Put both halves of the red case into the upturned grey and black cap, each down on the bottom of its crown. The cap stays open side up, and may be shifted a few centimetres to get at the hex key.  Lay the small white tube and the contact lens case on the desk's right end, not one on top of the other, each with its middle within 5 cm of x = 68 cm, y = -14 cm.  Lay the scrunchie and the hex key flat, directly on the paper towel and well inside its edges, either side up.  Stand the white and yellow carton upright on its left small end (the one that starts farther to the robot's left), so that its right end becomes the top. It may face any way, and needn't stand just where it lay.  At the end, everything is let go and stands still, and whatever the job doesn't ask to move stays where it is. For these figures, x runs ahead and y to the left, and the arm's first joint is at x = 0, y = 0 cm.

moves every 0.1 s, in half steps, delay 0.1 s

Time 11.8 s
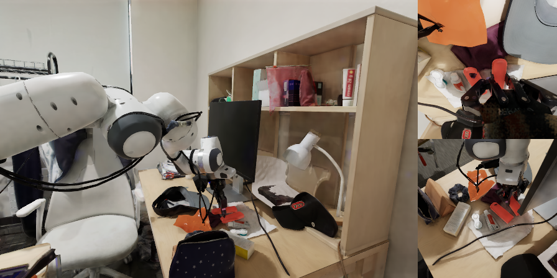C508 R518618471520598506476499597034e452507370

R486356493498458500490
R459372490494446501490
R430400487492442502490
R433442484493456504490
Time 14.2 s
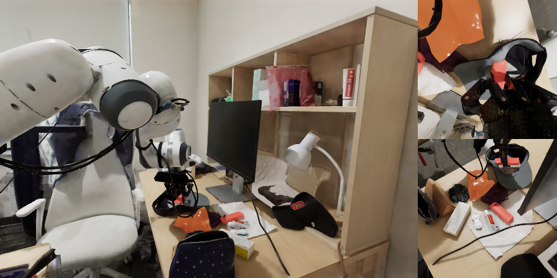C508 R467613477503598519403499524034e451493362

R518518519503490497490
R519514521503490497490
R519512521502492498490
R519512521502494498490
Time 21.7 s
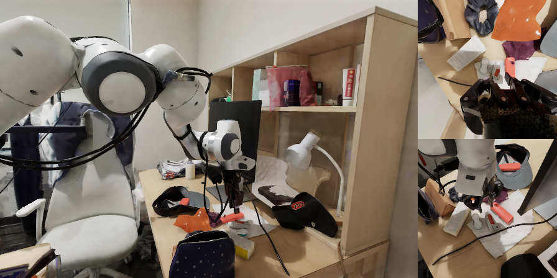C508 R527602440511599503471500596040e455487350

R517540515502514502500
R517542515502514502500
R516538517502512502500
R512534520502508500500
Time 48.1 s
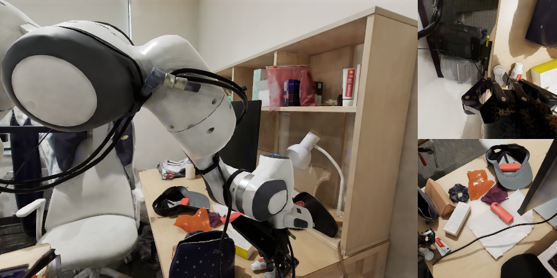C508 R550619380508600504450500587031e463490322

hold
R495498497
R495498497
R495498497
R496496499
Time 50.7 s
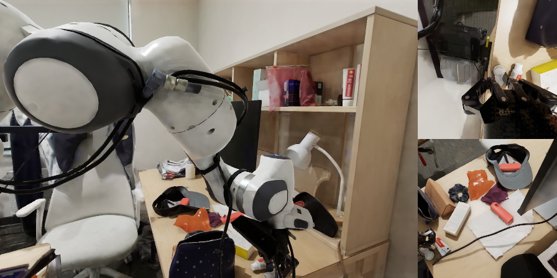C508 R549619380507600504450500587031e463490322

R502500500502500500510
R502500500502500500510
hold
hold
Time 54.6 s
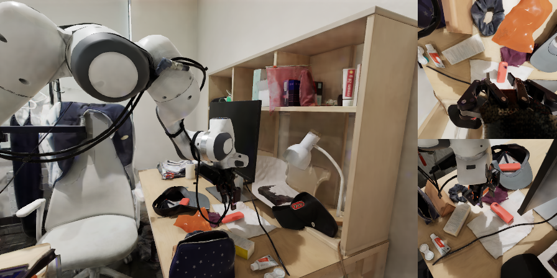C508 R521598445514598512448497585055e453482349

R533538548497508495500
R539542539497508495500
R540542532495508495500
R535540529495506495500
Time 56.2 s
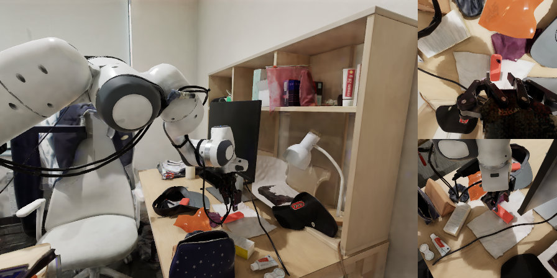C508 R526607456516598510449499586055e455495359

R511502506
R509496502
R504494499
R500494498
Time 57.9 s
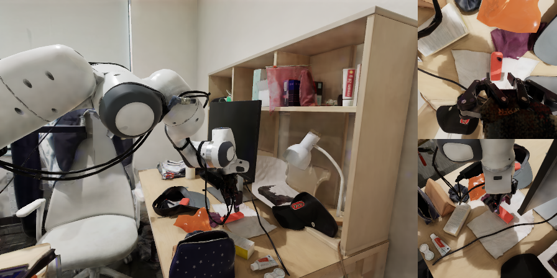C508 R527608457517598510451500587055e455497360

R500496498
R500496498
hold
hold
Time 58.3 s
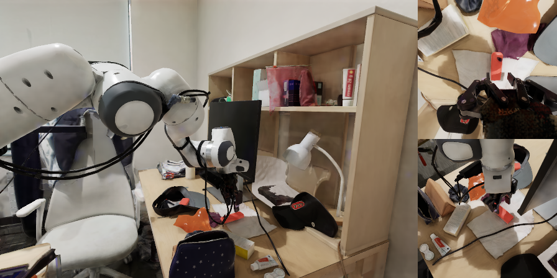C508 R527607456517598509451500587055e455497360

hold
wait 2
R500518502502498500500
R502534502502496500500
R502538502502494498500
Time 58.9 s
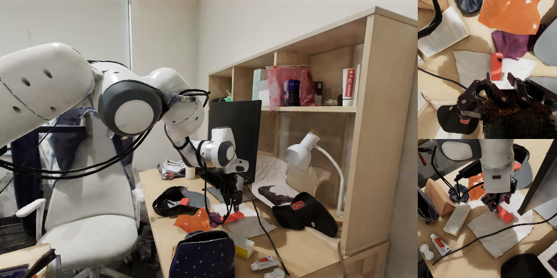C508 R527608456517598509451500587055e455497359

R507544503502494498500
R509546504502496498500
R512544508
R514540509503496495500
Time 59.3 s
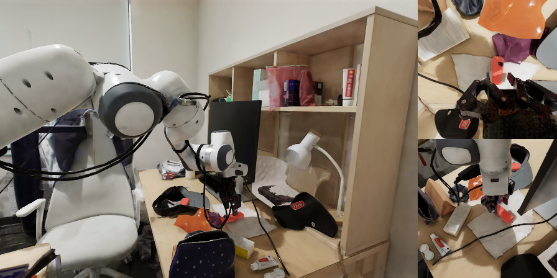C508 R525612455516598509450500587055e456498359

R517538511503496495500
R517536511501496496500
R515536511
R517532513
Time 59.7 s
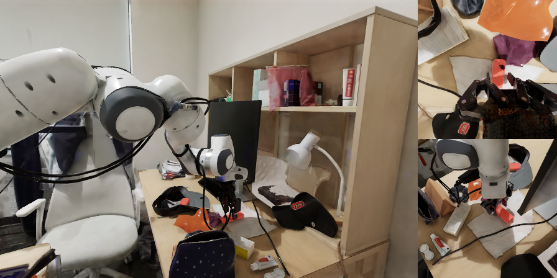C508 R525616454515598510450499587055e456499359

R517526515501496496500
R520520516501496494500
R522516516501496494500
R522516516501496494500
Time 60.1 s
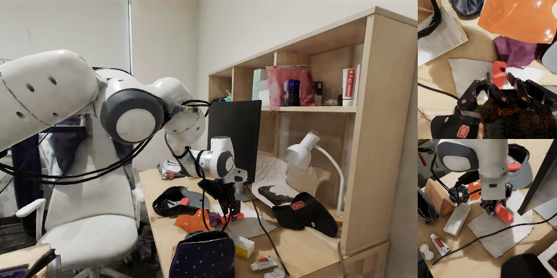C508 R525617454515598510450499586055e456500360

R522516516501498494500
R517514515
R515510513
R512504508
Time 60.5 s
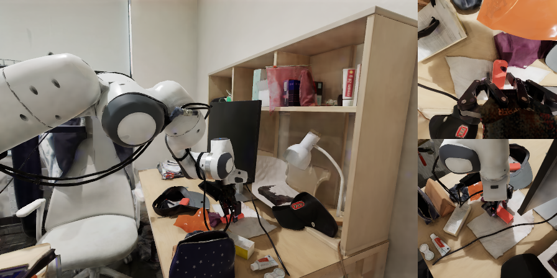C508 R526619456517598510449500586055e456502361

R509498504
R506494499
R502494498
R497496497
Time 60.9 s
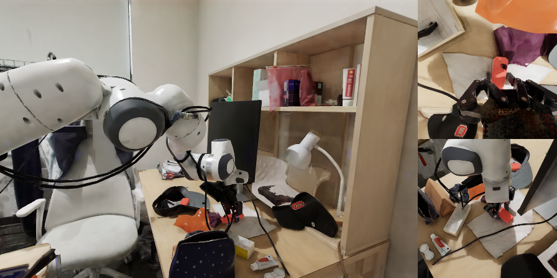C508 R528619457518598510449500586055e456504362

R495498495
R495498495
R495498495
R495498495
R495498495
R495498495
R495498495
R495498495
R495498495
R497498497
R497496497
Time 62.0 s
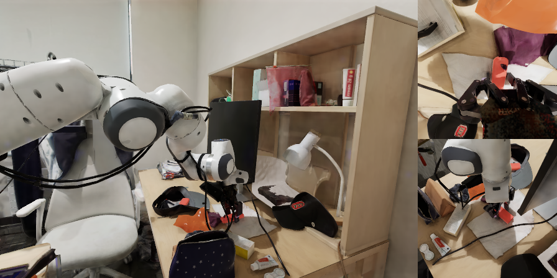C508 R528619456518598510449500586055e456504362

R497496497
R498496498
R498496498
hold
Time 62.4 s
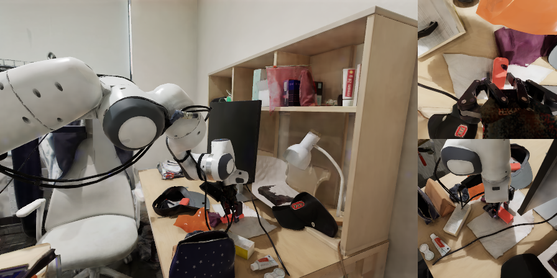C508 R528619456518598510449501586055e456503361

hold
hold
hold
hold
R500500502502500502460
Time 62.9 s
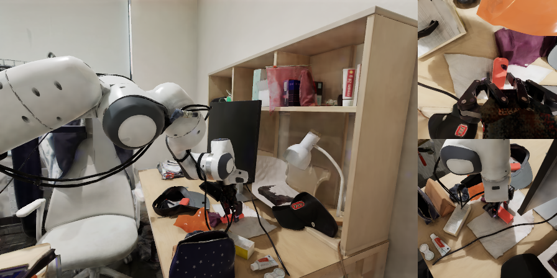C508 R527619456518598510449501586055e456503361

R500500502502500502460
R500500502502500502460
R500502502500500500460
R498502502500500500462
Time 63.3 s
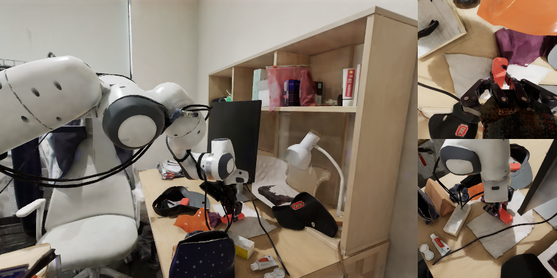C508 R528618456518598510449500586037e456503361

R498502502500500500462
R498502502500500500462
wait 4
R516500499502500498490
R529496494505500495490
R541488491505500493490
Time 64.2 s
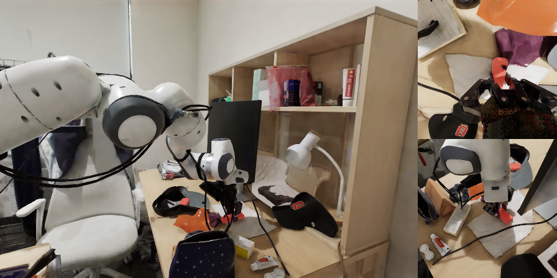C508 R528618456518598511449500586037e456503361

R550480487506500490490
R535442484504496491490
R519406484503490493490
R477380476501480496490
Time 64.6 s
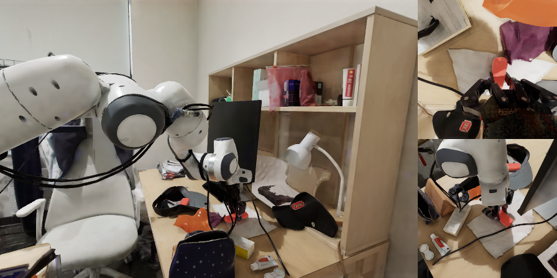C508 R533614455520597513449499586037e457500358

R436366467500472500490
R406396473498470502490
R393428480497470503490
R392458491497470503490
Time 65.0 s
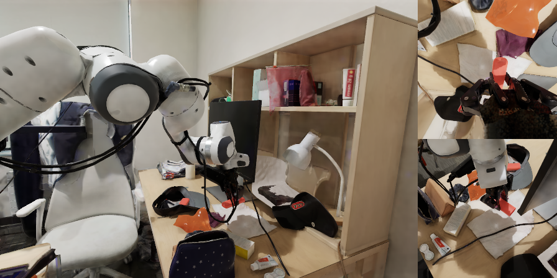C508 R524598454518597517438498578037e454488353

R418478497498476502490
R424486508500478502490
R430488517502480502490
R423488525502478502490
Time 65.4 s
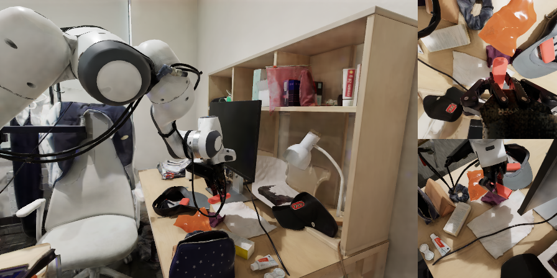C508 R510597456514598517429498571037e451481351

R439486521502482502490
R440484525502482500490
R436482528504480499490
R428482534504478499490
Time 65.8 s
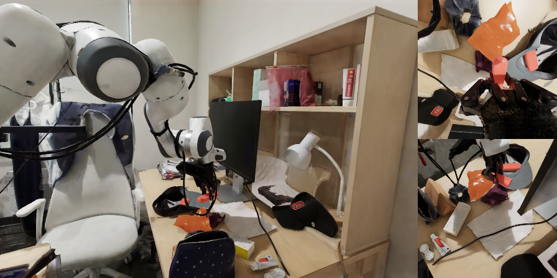C508 R498597460510598518423496564037e450480352

R443484529503482497490
R441484531503482497490
R440482533503482497490
R432482537503478497490
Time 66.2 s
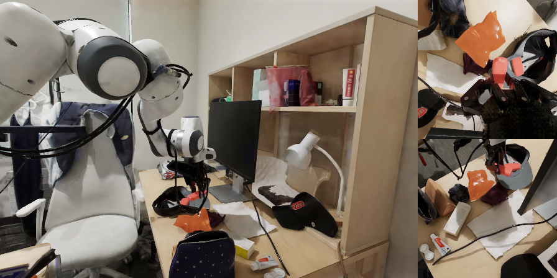C508 R486597465507598520418494557037e448479353

R448482532503482497490
R446482532503482497490
R444484535503480497490
R435484539503478497490
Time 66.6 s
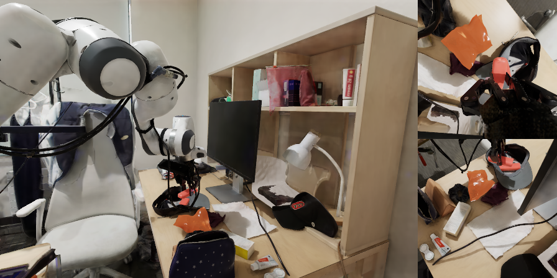C508 R475597469503598520413493549037e447478355

R448484534503482495490
R448496536503480497490
R448508536503476497490
R443520539503474497490
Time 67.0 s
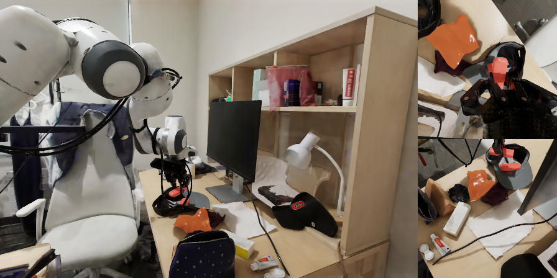C508 R464597473500598520409492540037e445478358

R461516535504480499490
R482534530506484499490
R504544526506488499490
R517552523508490498490
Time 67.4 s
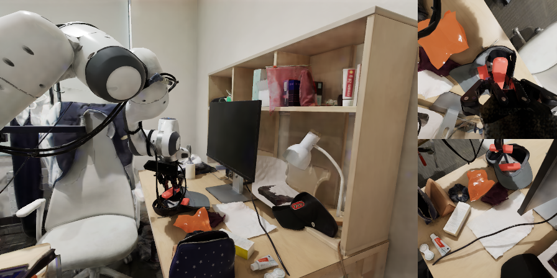C508 R457601475498598519406492533037e445480360

R522552524508492498490
R522544526507492496490
R521534530507494496490
R521526532505494497490
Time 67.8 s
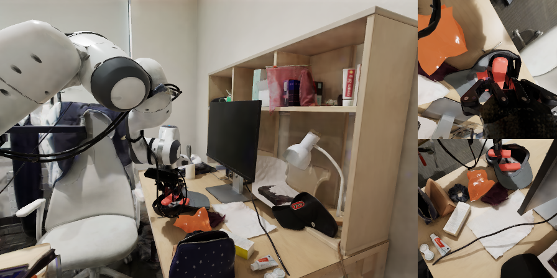C508 R456609473496598520405490529037e447484362

R521520532505496497490
R523520530505496495490
R522520528505498495490
R522522528507498494490
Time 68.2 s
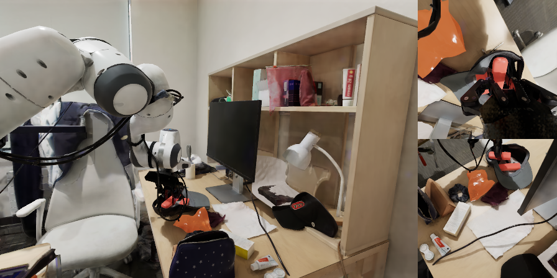C508 R456612474496598519405490528037e448486363

R522516528507498494490
R522510528507498494490
R522504528505498495490
R522500528505500495490
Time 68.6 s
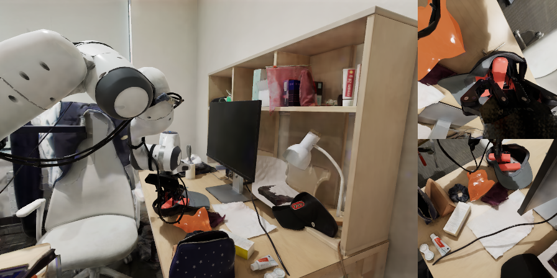C508 R456614474496598520404490528037e448488363

R522500528505500495490
R519502522505500497490
R512504516
R506504509
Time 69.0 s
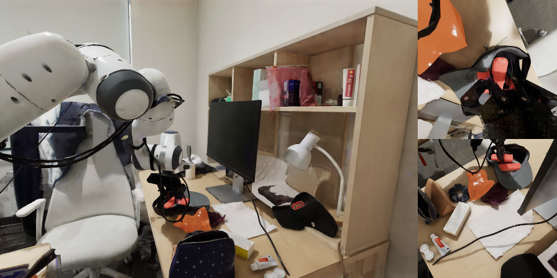C508 R459613477498598522404492527037e448489364

R502502502
hold
hold
R499496496
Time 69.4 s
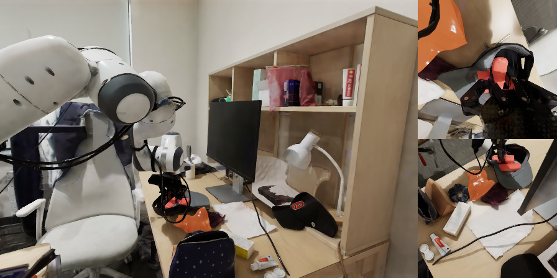C508 R459614478498597523404491527037e449490365

R499496496
R499496496
R499496496
R499496496
R499496496
R499496496
R499496496
R499496496
R499496496
R499496496
R497498497
R497498497
R497498497
R497500497
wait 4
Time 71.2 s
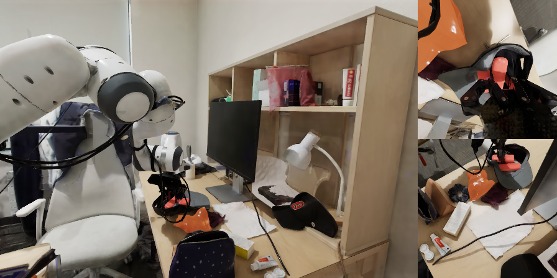C508 R459614477498597522404491527037e448489364

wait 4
R500500500500500500514
R500500500500500500511
R500500500500500500511
R500500500500500500505
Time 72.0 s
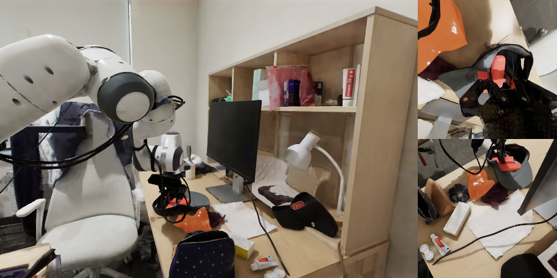C508 R459614477498597522404491527049e448489364

hold
hold
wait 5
R500458500
R500418500
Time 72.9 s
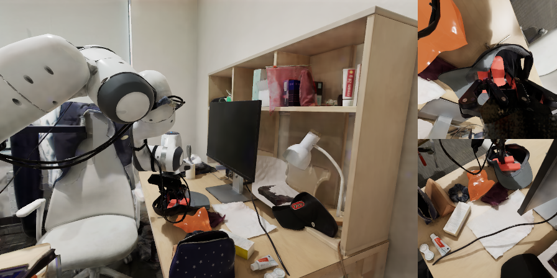C508 R459614477498597523404491527048e448489364

R501402496494518501493
R505404485488532503493
R511432467484546503489
R515456454484552503494
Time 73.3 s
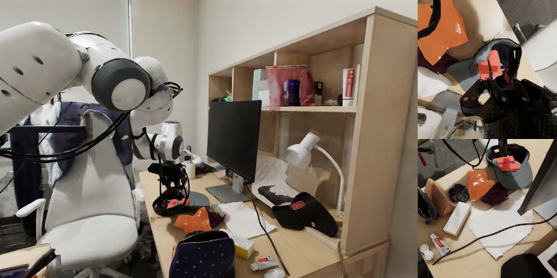C508 R460600478498598522408490538039e446482361

R519478445485556505489
R524492442485558505493
R529498436485558505488
R531498436485558505493
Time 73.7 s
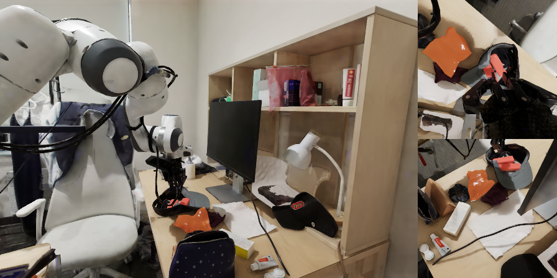C508 R463597471501599516422491562026e442476359

R530498438485558505489
R528498441484558503494
R523500444484558503489
R520502449484558503493
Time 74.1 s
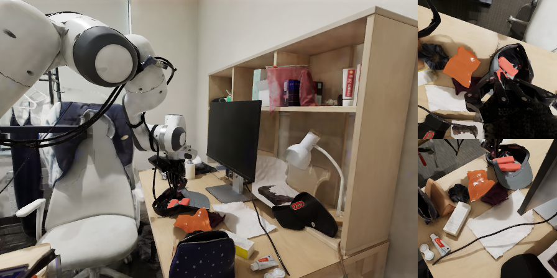C508 R468598463501600509443493582015e441473358

R515520458485558505487
R513538465485558505492
R506564478487544505493
R500584492490528502500
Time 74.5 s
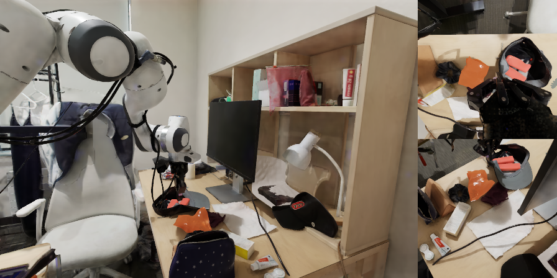C508 R471601456501600503467498594002e440473358

R493586506495516503500
R492574530497510503500
R497556554
R503538573
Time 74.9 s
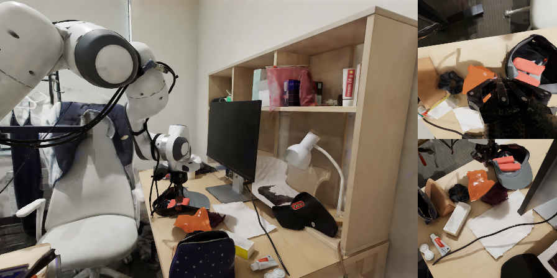C508 R469609454499600500473500596001e441476361

R507526580
R507522580
R507520578
R507496554
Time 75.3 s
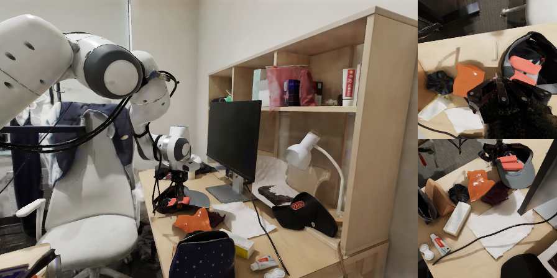C508 R469610462500600501473499596001e441480366

R506472527
R485462497498500500514
R460458474498498500512
R443460461496496501509
